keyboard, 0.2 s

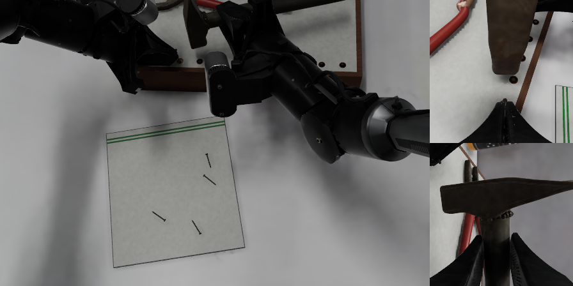R -33 587 466, -53 21 82, 2 -96 26, 21. L -120 634 450, 65 74 17, 26 -1 -96, 0. Camera 707, -8 89 45, 100 9 0

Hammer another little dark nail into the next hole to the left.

R> x21 L> f2 x1
